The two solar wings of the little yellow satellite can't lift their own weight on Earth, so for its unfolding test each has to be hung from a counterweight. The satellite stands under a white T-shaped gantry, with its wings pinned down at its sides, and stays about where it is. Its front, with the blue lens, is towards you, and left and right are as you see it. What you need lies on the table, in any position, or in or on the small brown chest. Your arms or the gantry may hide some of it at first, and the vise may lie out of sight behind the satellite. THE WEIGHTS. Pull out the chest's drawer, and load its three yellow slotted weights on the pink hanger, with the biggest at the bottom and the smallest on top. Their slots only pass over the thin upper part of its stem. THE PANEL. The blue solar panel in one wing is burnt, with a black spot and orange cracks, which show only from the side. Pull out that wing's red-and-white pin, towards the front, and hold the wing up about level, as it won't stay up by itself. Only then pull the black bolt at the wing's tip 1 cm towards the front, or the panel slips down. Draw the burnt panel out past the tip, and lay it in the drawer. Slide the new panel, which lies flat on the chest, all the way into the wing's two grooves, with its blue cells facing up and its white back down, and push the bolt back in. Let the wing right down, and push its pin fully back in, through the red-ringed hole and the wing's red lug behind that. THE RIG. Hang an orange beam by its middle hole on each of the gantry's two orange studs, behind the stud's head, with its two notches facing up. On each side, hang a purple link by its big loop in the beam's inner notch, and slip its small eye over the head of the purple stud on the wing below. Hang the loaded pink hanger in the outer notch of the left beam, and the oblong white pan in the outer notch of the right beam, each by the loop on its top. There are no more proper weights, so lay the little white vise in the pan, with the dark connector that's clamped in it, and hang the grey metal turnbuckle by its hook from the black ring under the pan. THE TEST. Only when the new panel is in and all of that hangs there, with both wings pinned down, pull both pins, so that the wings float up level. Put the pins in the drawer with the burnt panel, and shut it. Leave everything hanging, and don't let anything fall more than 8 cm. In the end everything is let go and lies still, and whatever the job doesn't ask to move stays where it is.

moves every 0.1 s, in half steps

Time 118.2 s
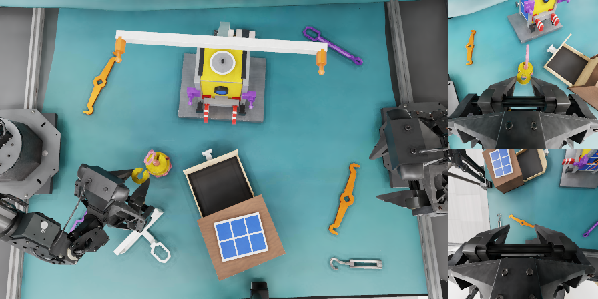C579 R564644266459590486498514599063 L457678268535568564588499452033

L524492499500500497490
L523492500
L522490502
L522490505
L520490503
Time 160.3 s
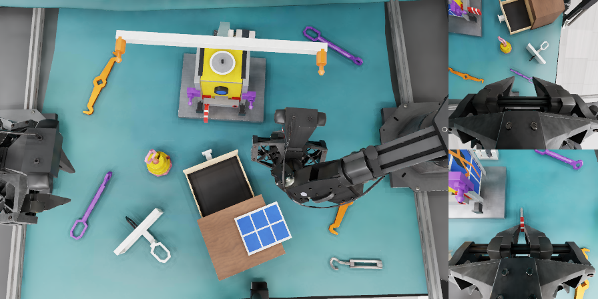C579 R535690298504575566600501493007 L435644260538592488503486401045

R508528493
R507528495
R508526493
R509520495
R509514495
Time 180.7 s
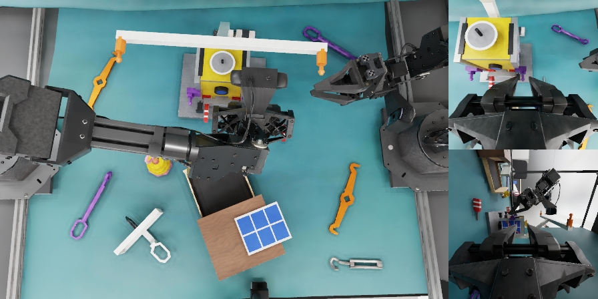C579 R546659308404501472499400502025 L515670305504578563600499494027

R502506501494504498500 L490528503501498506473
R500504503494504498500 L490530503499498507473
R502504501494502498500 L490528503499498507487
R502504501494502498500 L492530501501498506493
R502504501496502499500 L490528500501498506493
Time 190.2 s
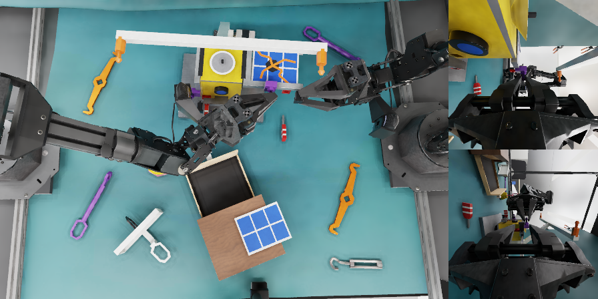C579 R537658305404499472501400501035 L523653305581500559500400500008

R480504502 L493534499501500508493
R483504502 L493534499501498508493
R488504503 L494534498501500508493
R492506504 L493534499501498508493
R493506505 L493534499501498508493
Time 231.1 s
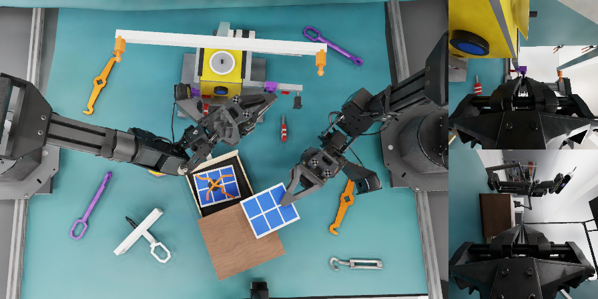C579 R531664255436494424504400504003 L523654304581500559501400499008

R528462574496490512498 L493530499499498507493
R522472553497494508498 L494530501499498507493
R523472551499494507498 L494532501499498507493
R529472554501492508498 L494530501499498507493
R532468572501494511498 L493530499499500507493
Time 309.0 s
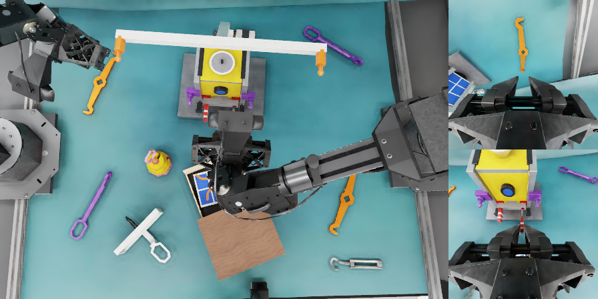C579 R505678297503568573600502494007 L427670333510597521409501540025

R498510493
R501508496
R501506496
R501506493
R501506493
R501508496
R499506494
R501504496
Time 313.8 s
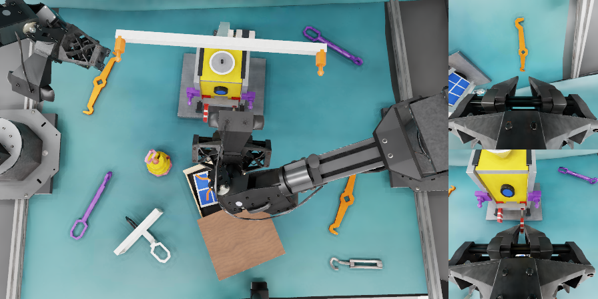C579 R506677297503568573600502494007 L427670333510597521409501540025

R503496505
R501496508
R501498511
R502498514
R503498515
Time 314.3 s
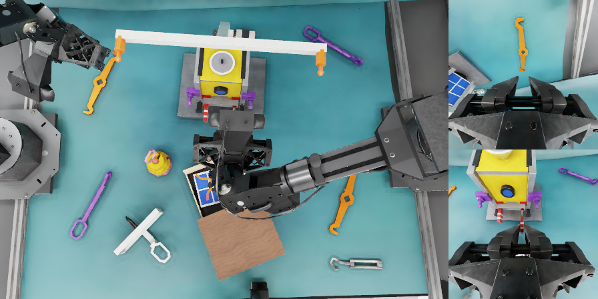C579 R506677297502568573600503494007 L427670333510597521409501540025

R502498520
R502498520
R502498514
R502496514
R503496512
R503498512
R503496512
R503496512
R501496511
R501496511
R501496511
R501496511
R501494511
R501496511
R501494511
R501496511
R501496511
R501496511
R500496513
R501496511
R500496513
R503496512
R501494511
R501496511
R501496511
R500494510
R501496511
R502496517
R502496520504502498494
R501496524
R502498527
R501498534504504498494
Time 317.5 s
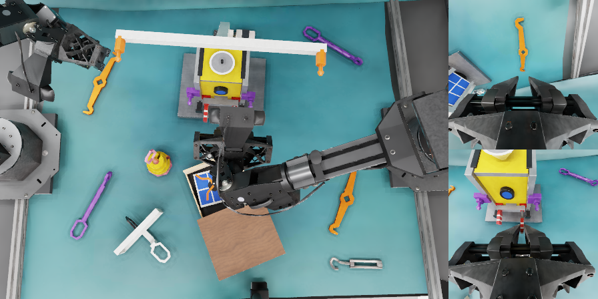C579 R506678299502568573600502495007 L427670333510597521409501540025

R501498537505504497494
R502498540507504498494
R502498545507504498494
R503500548507504498494
R503498551507504498494
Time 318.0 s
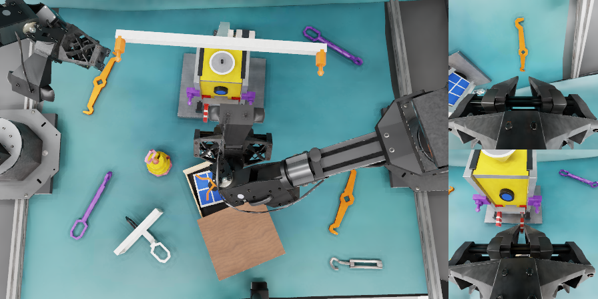C579 R506678301503568574600501495007 L427670333510597521409501540025

R502498545506504499494
R502498542506502499494
R500500500500500500494
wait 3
R500502500503502500494
R497504498508502499494
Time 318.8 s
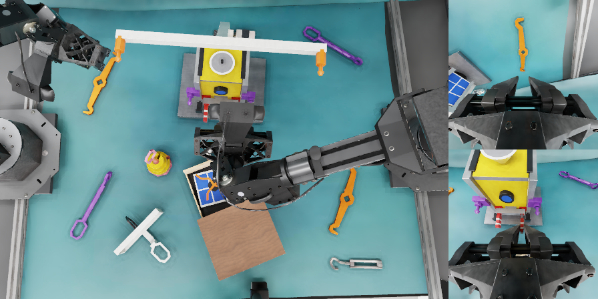C579 R506678301503567574600501495007 L427670333510597521409501540025

R498504496510502497494
R498504499511502499494
R497504500510502500494
R499504502510502500494
R501502506508502499494
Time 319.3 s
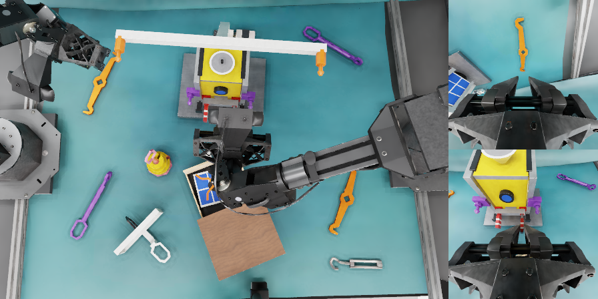C579 R506679301504563577600501494007 L427670333510597521409501540025

R501502511506502499494
R502500517
R503500518
R503498522
R502496527
R502494530
R503494528
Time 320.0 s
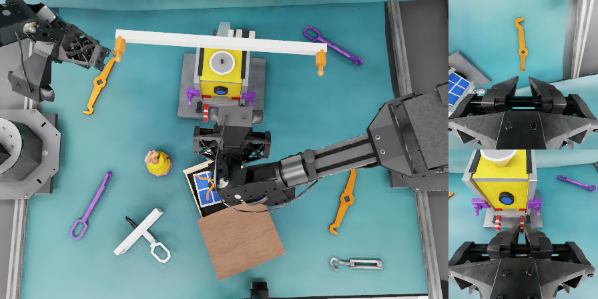C579 R506679303505563578600501493007 L427670333510597521409501540025

R503494528504500501494
R503494525
R501492524
R501494521
R502492520
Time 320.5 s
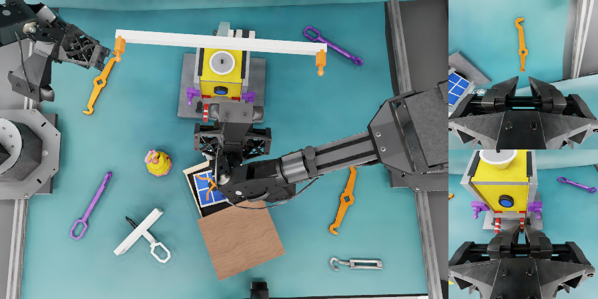C579 R506679305504562578600501494007 L427670333510597521409501540025

R502494520
R499492520
R502492520
R501492521
R502492520
R502492520
R501492521
R502492520
R502494520
R502492520
R501492521
R501492521
R502492520
R501492521
R502494520
R502492520
R501494521
R502494520
R501492521
R502494520
R502494520
R501494521
R502492520
R502492520504502501520 L503526502501502498511
R502492520504502501520 L503554500503502500511
R500480497504502501515 L503568500506504499506
R496468466502500501500 L501570498506504499500
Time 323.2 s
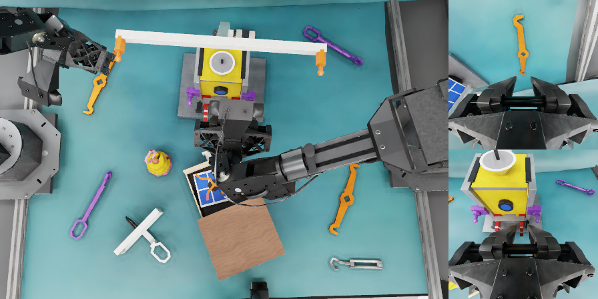C579 R507677306506561579600501492025 L427678334511597523409501541035

R498460448 L501546496
R501458437496498505500 L499524494
R524470437493504505500 L498510493
R544482441489508507500 L499508494
R558492444488510506500 L498506493
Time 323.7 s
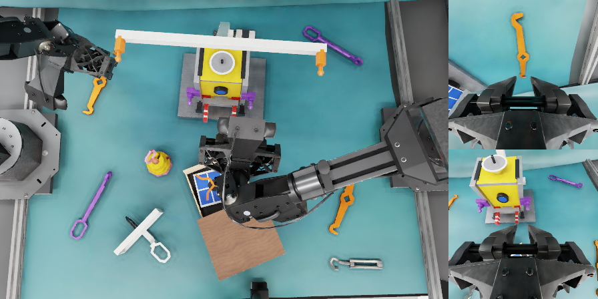C579 R511671294506564577599504489025 L428682334512596524409500542035

R568498444488510503500 L498506493
R570500444488510503500 L498506493
R572500442488512503500 L499506494
R550502460492508501500 L499506494
R551500461493508499500 L499506494
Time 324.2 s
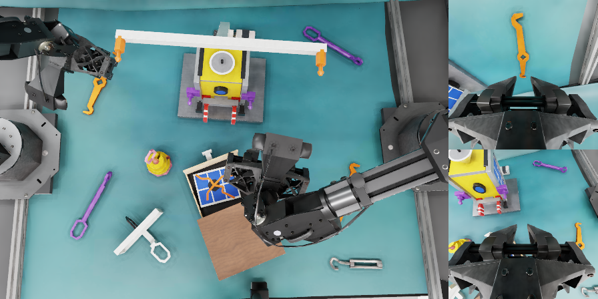C579 R523671283510571570598506480025 L428682334512596524409500542035

R560502460492508501500 L498504493
R571500449490510503500 L498504493
R553502463493506499500 L499504494
R554502464493506499500 L499506494
R561502462491508498500 L498506493
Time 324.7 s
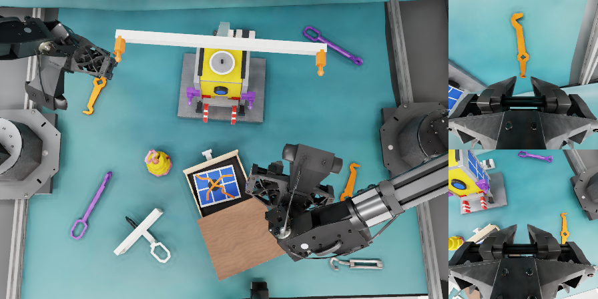C579 R533670276513575565596506473025 L428682334512596524409500542035

R573502453490510500500 L499504494
R555504462493506499500 L498506493
R556504465494506498500 L498504493
R564502464491508498500 L498504493
R578500457490510497500 L498506493
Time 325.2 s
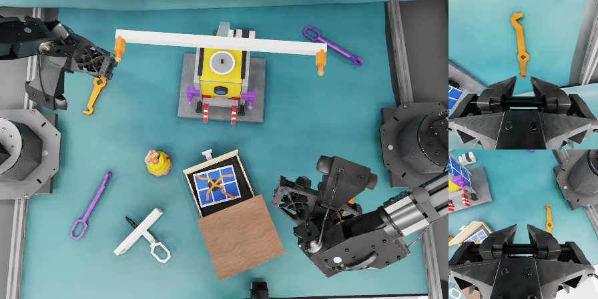C579 R547669266517581557594505465025 L428682334512596524409500542035

R557504466492506497500 L499504494
R555504470492506497500 L499504494
R558504472492508497500 L498504493
R559504470492508497500 L499504494
R554504474495504496500 L498506493
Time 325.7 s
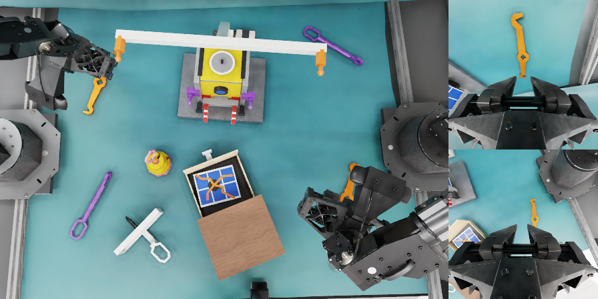C579 R558668259519585550592503460025 L428682334512596524409500542035

R539506483 L498506493
R534506486498504496500 L498504493
R532506489 L498504493
R530506491498504496500 L499504494
R527508491 L499506492
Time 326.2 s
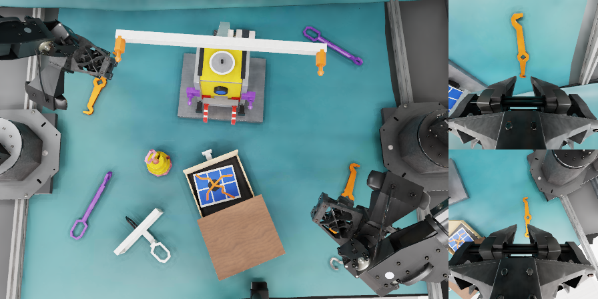C579 R563667256521586547591501458025 L428682334512596524409500542035

R526508493 L499504494
R525508491500502497500 L499504494
R525508491 L499504494
R522508495500502497500 L499504494
R517510498 L498506493
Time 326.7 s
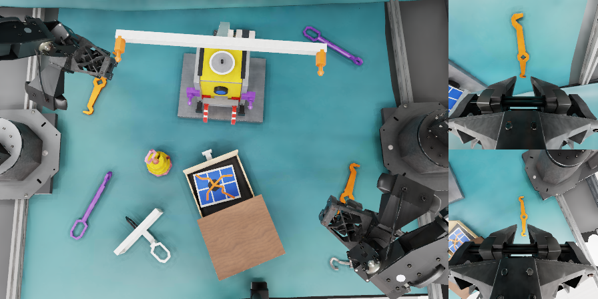C579 R566667254521587545590501456025 L428682334512596524409500542035

R513510500 L498506493
R509510502 L499504494
R510510500 L499504494
R510510500 L498504493
R507510501 L498506493
R507508501 L499506494
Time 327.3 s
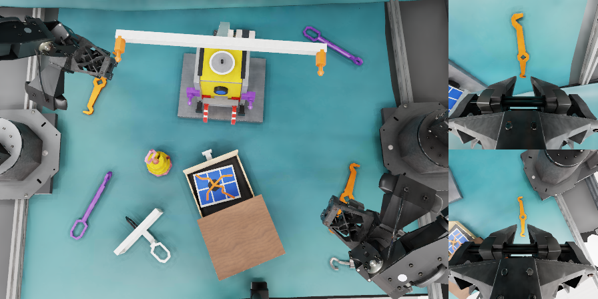C579 R567667254522587545590500456025 L428682334512596524409500542035

R503506500 L499504494
R504506501 L498504493
R503506500 L499504494
R503506500 L499506494
R502506501 L499504494
R503508502 L499504494
R503506500 L498506493
R503506500 L499504494
R503506500 L498504493
R503506500 L499504494
R503506500 L498506493
R502506501 L499504494
R502506501 L499504494
R503506502 L499504494
R502506501 L499504494
R503506502 L499504494
R503506502 L498506493
R502506501 L499504494
R502506501 L499510494
R502506501 L498516493
R502506501 L499522492
R502506501 L499524492
R502504501 L499522492
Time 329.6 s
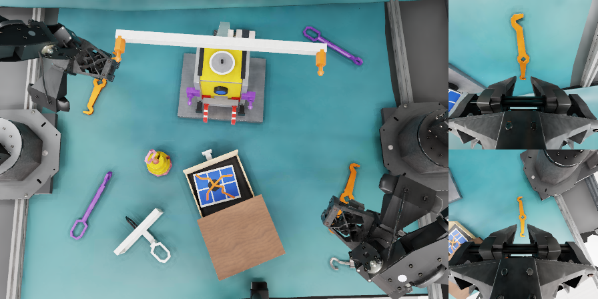C579 R568667254522587545590500456025 L428684334512596524409500542035

R502504501 L497522490
R502504501 L498522493
L499522492497502500500
L499522492
L496522492
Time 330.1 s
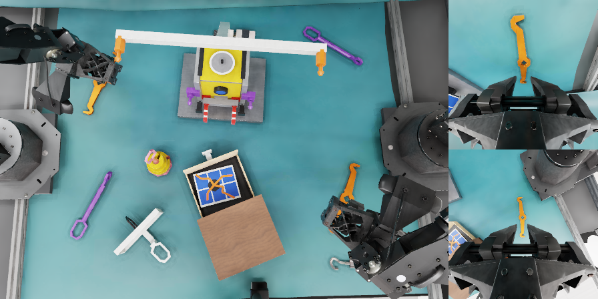C579 R568668254522586545590500456025 L428688334512596524409501542035

L496522492
L496518492
L496518492
L496520492
L496518492
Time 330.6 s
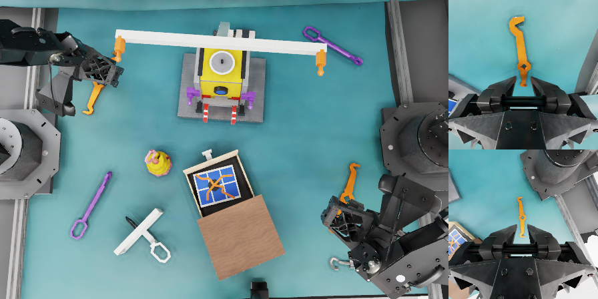C579 R568668254522586545590500456025 L428691334512596524409501542035

L496518492
L496520492
L496518492
L495518493
L495518491
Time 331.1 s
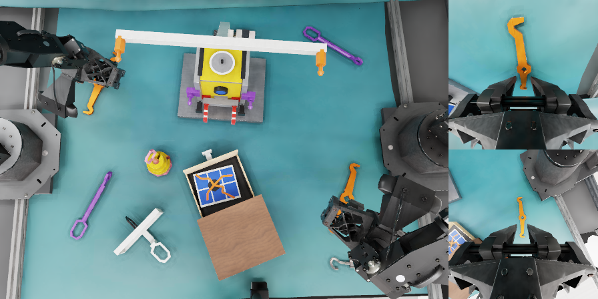C579 R568668254522586545590500456025 L428694334513596524410501543035

L500500500500500500500
L500500500
hold
hold
hold
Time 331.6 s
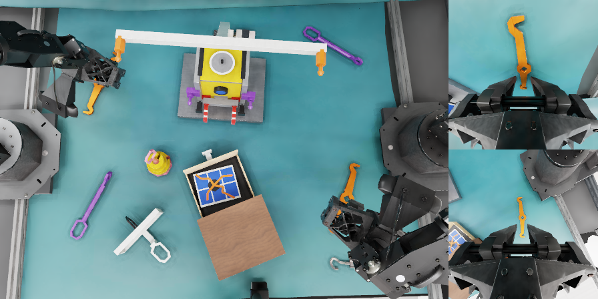C579 R568668254522586545590500456025 L428694334513596524410501543035

L501502498500500500471
L503500500501502498471
L500500500501500498483
L498500499500500500492
L500500497500500500493
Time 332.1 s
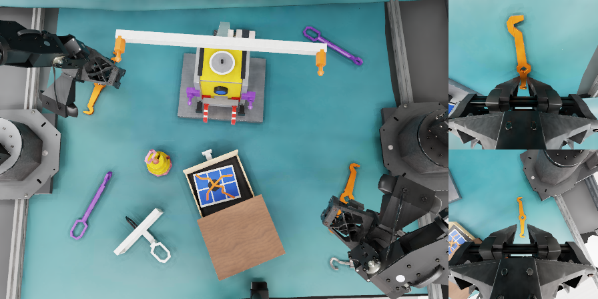C579 R568668254522586545590500456025 L428694334513596524410501543015

L501500498500500500493
hold
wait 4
L503474502501500498490
L506448505
L515446497505514504490
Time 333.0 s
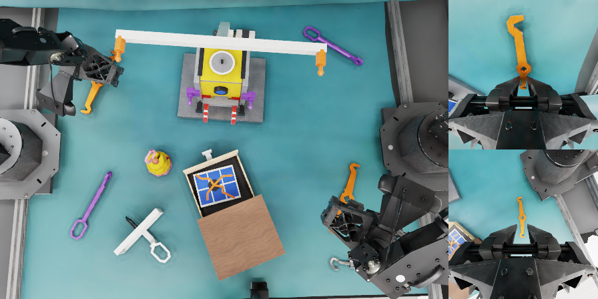C579 R568668254522586545590500456025 L428690334511596524410500543015

L523456490508526509490
L528468481510536516490
L529470480511540519490
L529470480512542520490
L529470480515542520490
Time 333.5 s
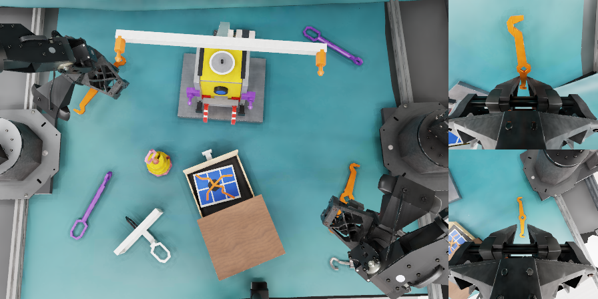C579 R568668254522586545590500456025 L433685329504596527425486564015

L529468480517542521490
L528468481517540521490
L528466481519538521490
L526468480519538521490
L526466480522538520490
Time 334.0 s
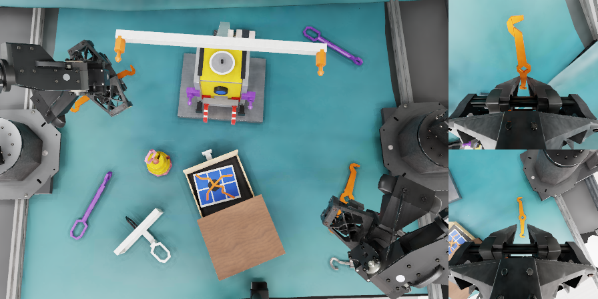C579 R568668254522586545590500456025 L438679323497592538451466580015

L526466480522536520490
L526464480525536520490
L526464480527536521490
L528460481528536520490
L529458480529534518490
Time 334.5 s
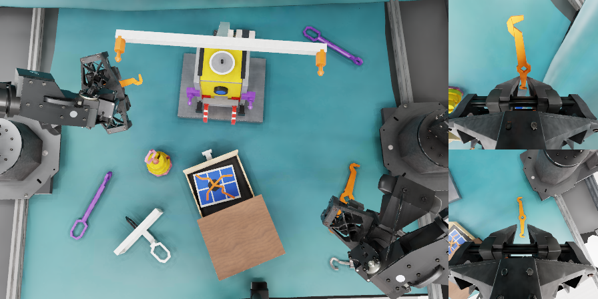C579 R568668254522586545590500456025 L443673317496583555480445581015

L529454480530534516490
L530452478533534516490
L533448478536532513490
L536444477537532511490
L536438477537530509490
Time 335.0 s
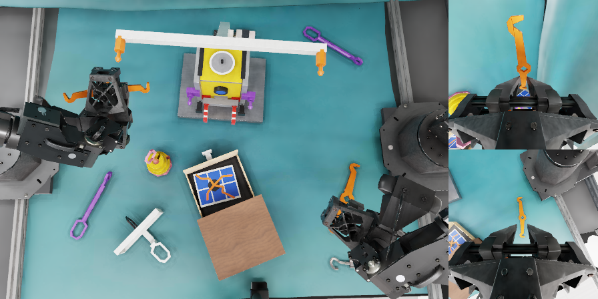C579 R568668254522586545590500456025 L449663311503568573505427568015

L537434476538530507490
L539428477542528505490
L543422475543528501490
L542416472544526496490
L544412471545524495490
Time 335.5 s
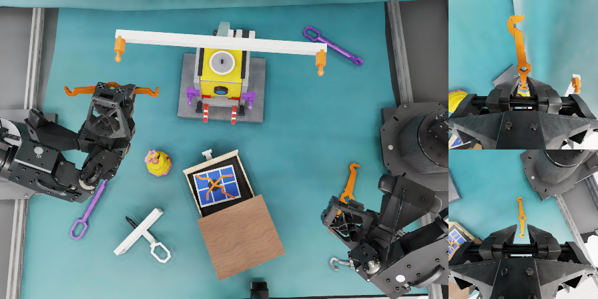C579 R568668254522586545590500456025 L457649305518544588517410541015

L542406472546522490490
L540404473546520488490
L535400479544516484490
L532398482542512482490
L525410494535508485490
